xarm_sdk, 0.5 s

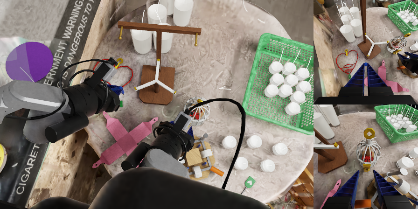R 363 -29 75, 73 -21 -64, -28 -96 0, 45. L 389 199 191, 64 -30 -71, -42 -91 0, 10. Camera 138 7 914, 30 9 -95, 27 -96 0
right.set_servo_cartesian([363.3, -28.9, 75.4, -179.8, -49.9, -16.6])
right.set_gripper_position(368)
left.set_servo_cartesian([388.7, 199.2, 190.9, -179.8, -45.1, -25.3])
left.set_gripper_position(80)

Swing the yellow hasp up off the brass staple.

right.set_servo_cartesian([382.7, -36.8, 53.0, -180.4, -50.0, -16.9])
right.set_gripper_position(180)
left.set_servo_cartesian([388.7, 199.3, 190.9, -179.7, -45.1, -25.3])
left.set_gripper_position(0)
